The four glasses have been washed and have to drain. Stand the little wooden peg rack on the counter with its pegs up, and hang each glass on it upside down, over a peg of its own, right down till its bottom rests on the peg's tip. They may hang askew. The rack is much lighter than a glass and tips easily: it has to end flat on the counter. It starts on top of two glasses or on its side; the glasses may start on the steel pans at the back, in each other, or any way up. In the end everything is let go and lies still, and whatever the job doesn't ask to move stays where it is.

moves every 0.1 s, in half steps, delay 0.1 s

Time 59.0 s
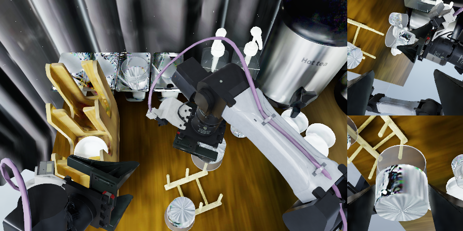C559 R522657318488599502528501596072 L481630290535551579521414546087

R506510501497494486490
R504504498499494490490
R500502498499496494490
R500502496499496494490
R501502494499496494490
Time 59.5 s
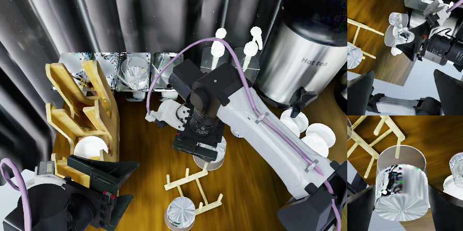C559 R522658318492600502527500596072 L481630290535551579521414546087

R500504496498496496490
hold
hold
hold
hold
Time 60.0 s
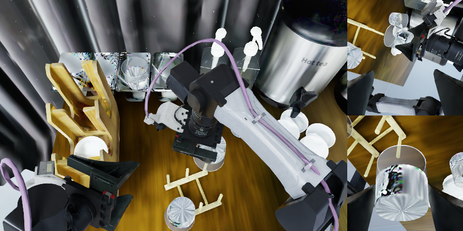C559 R522659318494600501525500597072 L481630290535551579521414546087

hold
R504512496500500498490
R507524491502500496490
R512548483
R516558477
R512552479
R508542483
R504532484
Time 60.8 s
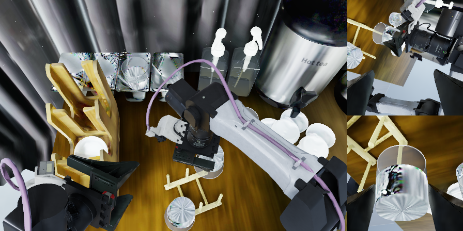C559 R523672317497600500524500597072 L481630290535551579521414546087

R501524486
R501516490
R499512492504504502490
R501512492
R501512490
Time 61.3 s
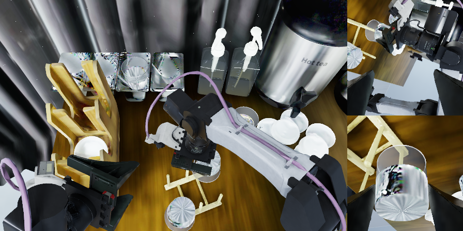C559 R522679316497600501523500597072 L481630290535551579521414546087

R503508490
R503510492
R503514492
R503518492
R505516490
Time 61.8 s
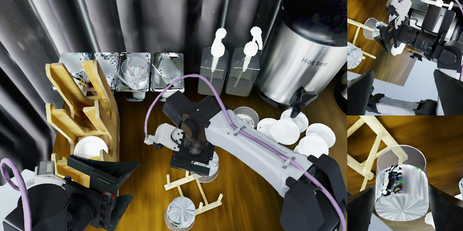C559 R521681317496600502523499597072 L481630290535551579521414546087

R505512490
R505510490
R505510490
R505510490
R505506492
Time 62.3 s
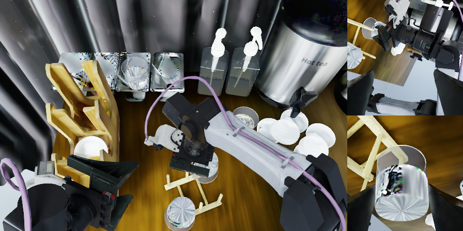C559 R521682317496600502524499597072 L481630290535551579521414546087

R505502494
R505502494
R505502494
R502502496
R504502496
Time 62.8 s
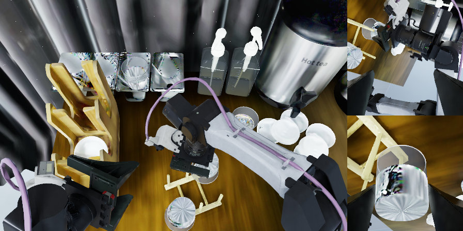C559 R521683316496600503524498597072 L481630290535551579521414546087

R502502496
R502502496
R502502496
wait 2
R500502498500500500517
R500502498500500500517
R500502498498500500514
R493494505
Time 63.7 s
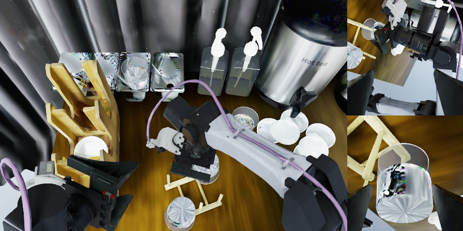C559 R523684315498600502525499597087 L481630290535551579521414546087

R491494507
R491494509
R491494507
R493480509
R495470508
R497450508
R501434510
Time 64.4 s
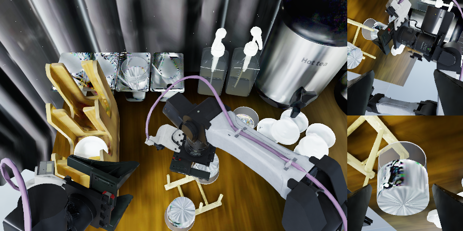C559 R522680316497600502525499597087 L481630290535551579521414546087

R509424529505506507460
R519424548509512511460
R536442564509518513466
R545458573511522515487
R547472571509522515493
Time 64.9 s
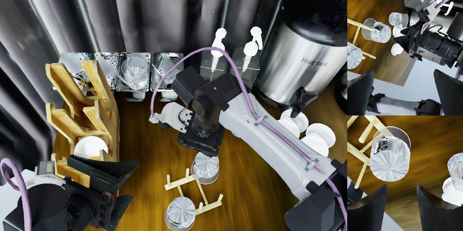C559 R525664322492599508532495595039 L481630290535551579521414546087

R552486567509520513500
R551494569509520513500
R553500570511520513500
R554510568511520513500
R552518559511516511500
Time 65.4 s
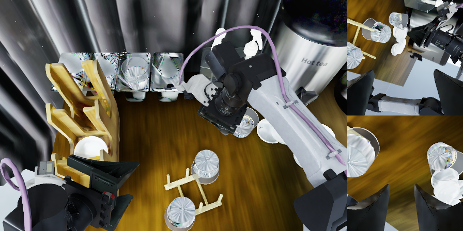C559 R536660337485597518548492587035 L481630290535551579521414546087

R550526543505514509500
R543526528501510506500
R532518519501506506500
R527516515502506504500
R525516513502504504500
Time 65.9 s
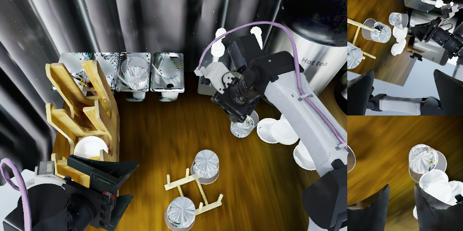C559 R543663346481595525557490581035 L481630290535551579521414546087

R525514511504504502500
R525512509502504502500
R523508506502504502500
R523504510504504502500
R523506508504504502500
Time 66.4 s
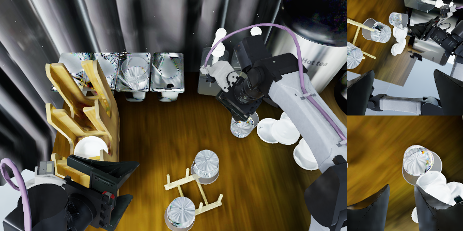C559 R546666349480594527560490579035 L481630290535551579521414546087

R522504506
R518502502
R512500499
R510500499
R510500499
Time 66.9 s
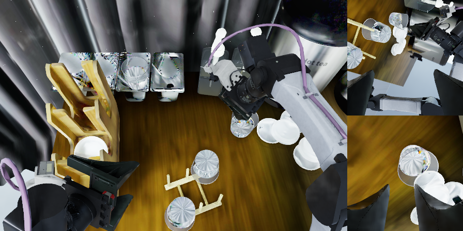C559 R547666350480594528561490578035 L481630290535551579521414546087

R510500499
R510498499
R506494499
R502492498
R500492500
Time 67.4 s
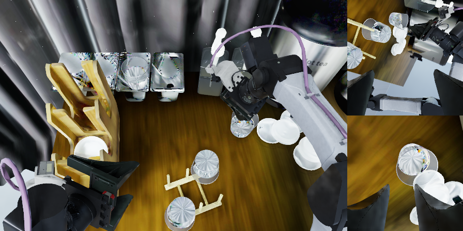C559 R549667350480594528561490578035 L481630290535551579521414546087

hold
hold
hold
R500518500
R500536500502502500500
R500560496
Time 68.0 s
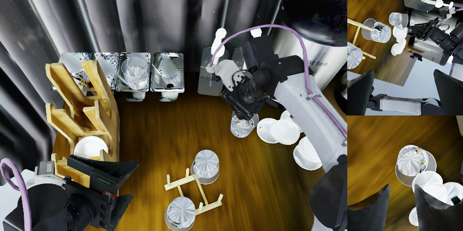C559 R548668351479593531561488578035 L481630290535551579521414546087

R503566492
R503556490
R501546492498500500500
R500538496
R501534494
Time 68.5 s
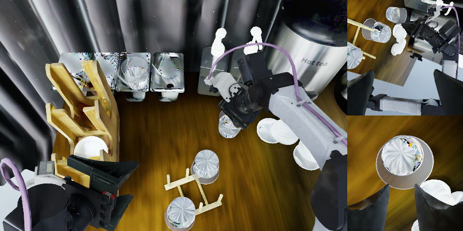C559 R549679350479593530561488578035 L481630290535551579521414546087

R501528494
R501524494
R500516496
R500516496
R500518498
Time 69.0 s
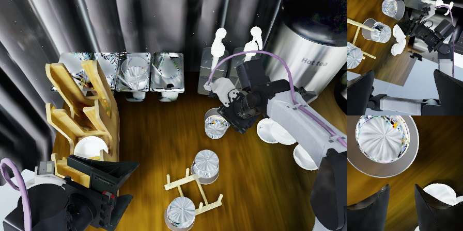C559 R549684350479593531561488578035 L481630290535551579521414546087

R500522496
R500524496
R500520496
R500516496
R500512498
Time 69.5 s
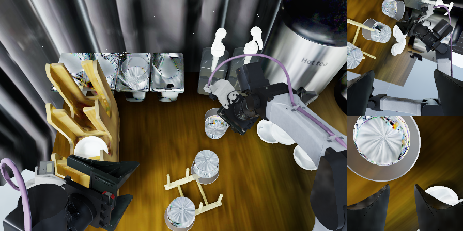C559 R549686350479593531561488578035 L481630290535551579521414546087

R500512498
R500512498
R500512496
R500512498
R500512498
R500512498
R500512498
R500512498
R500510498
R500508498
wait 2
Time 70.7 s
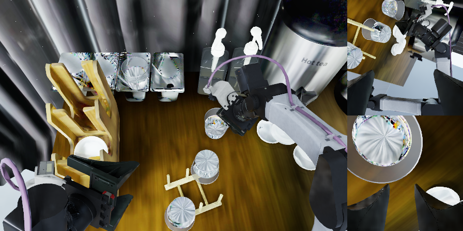C559 R549687350479593530561488578035 L481630290535551579521414546087

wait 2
R498482500
R496462500
R488434501502502500500
R476404516510504503500
R454404520512510503500
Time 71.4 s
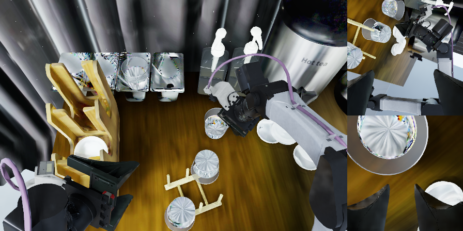C559 R549684348480595526562491578035 L481630290535551579521414546087

R430414515512514503500
R413442509510518501500
R409468507506524501500
R431488503504524498500
R443506504504524498500
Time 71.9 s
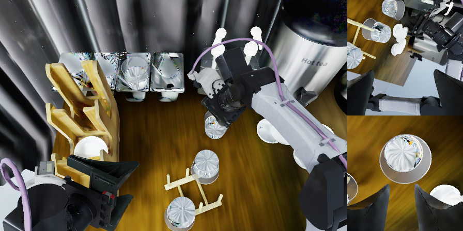C559 R535674349480593530566490574035 L481630290535551579521414546087

R453512509506522499500
R465506513508518499500
R477512508506512499500
R487514509508508499500
R494524503504506496500
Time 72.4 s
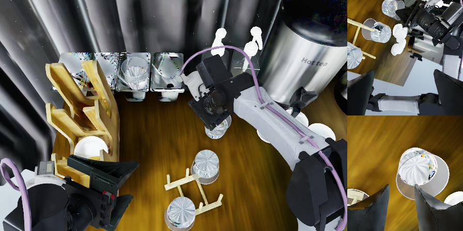C559 R527679350482593533573490568035 L481630290535551579521414546087

R497528494501504494500
R494522495
R494518495
R496516496
R496516496
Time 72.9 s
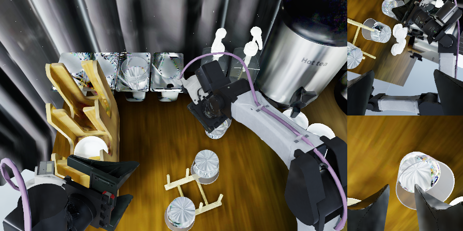C559 R527684350483593534574489566035 L481630290535551579521414546087

R496518498
R496516498
R496510496
R496504496
R494500497
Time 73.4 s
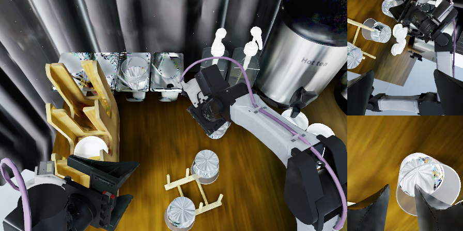C559 R527687350483593533574489566035 L481630290535551579521414546087

R494500499
R494500499
R494500497
R496498498
R498498500
hold
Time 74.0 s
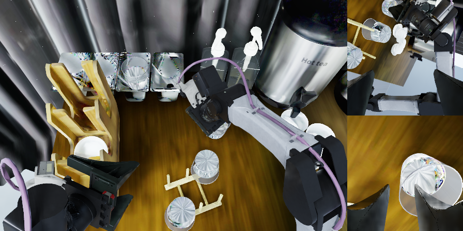C559 R526687350484593534574488566035 L481630290535551579521414546087

hold
hold
hold
hold
R500500500500500502465
R500498500500500502465
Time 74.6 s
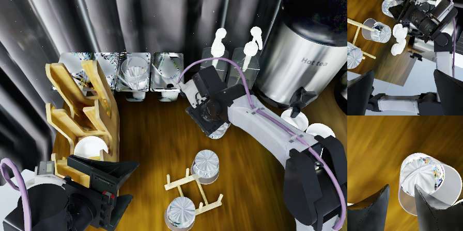C559 R527687350485593535574487566015 L481630290535551579521414546087

R500500500500500502486
R500498500500500500495
R500500500500500500495
R500498500500500500495
R500480500 L514496505494506499500
R500462500 L525490513488512499500
R500436502503504508495 L546480521480522496500
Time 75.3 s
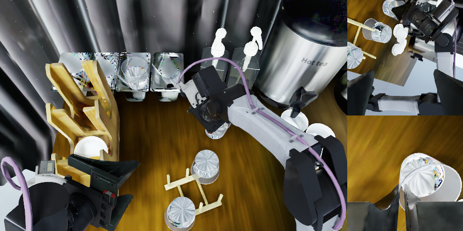C559 R527687349486593533574488566006 L482630291535552577522415548087

R497412512510510517495 L562472524475530491500
R496394516517518530495 L570466525473534487500
R501378512522526538495 L572464523471536485500
R509368509528532547495 L574462521472536483500
R516376500525534549495 L574456519472536481500
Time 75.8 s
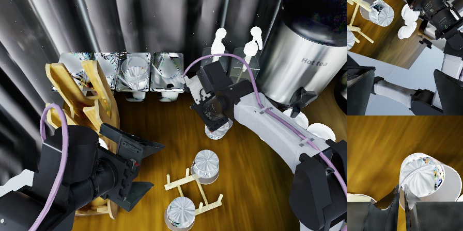C559 R527680348479591536580495559006 L494628298549567557528427562087

R515390487519532548495 L574454519472534479500
R514400481515530548495 L574456521470534477500
R514400477513528550495 L574470521468532475500
R514396475515528552495 L572482523469532473500
R515394473517526554495 L568508523467530473500
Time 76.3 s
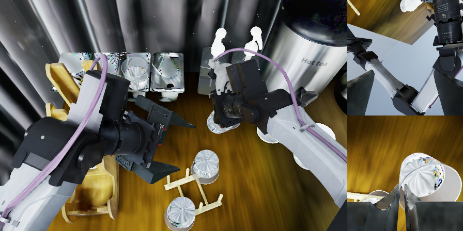C559 R530665346465579550590513542006 L508622304564571530533440572087

R513394469517524556495 L564526524467528473500
R509416475512516541495 L543520512476520480500
R509418471512514541495 L533514507482516482500
R509416467514514546495 L529508509486514481500
R516408455515514552495 L523502508491512485500
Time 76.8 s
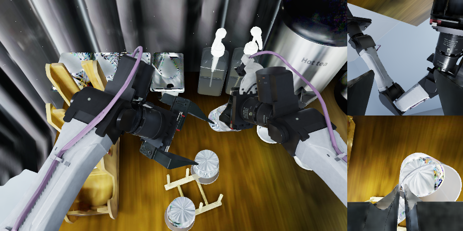C559 R532654341454564561589535530006 L518629309574567507536451579087

R517396449517514556495 L514502503495508489500
R516398441516510558495 L506490501499506492500
R514406435516508558495 L504486498501504492500
R511416427514504558495 L504488498503504494500
R512420421514502558495 L502492500
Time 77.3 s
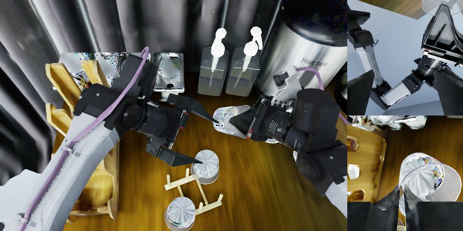C559 R537642332444540572576559526006 L520630310577564503537453580087

R510426415512498557495 L502492500
R511432413513496556495 L502494502
R505446432508494543495 L500500502
R502458438506492537495
R503464444509492533495 L500504502
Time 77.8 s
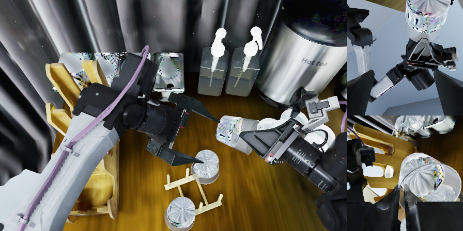C559 R540633318436515575554578530006 L520628309578562502537451579087

R506468442509492529495 L500504502
R503466448510492525495 L498504502
R502468462508494519495
R503472468507494515495
R505476472507496513495
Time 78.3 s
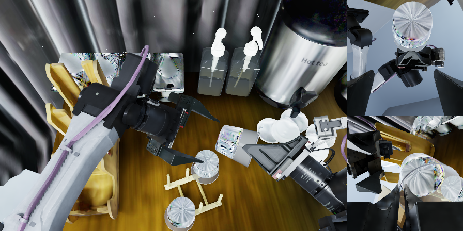C559 R540631309432503573541585534006 L520628310578562502537451579087

R505476472509498513495
R505476472511496511495
R505476474511498511495
R505478474509498511495
R504478478507498509495
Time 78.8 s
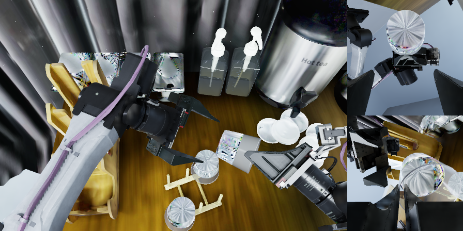C559 R540631305431498572534587536006 L520628310578562502537451579087

R506476484508498505495
R505478490508500503495
R505478492510500503495
R505478492510502503495
R505478492508502501495
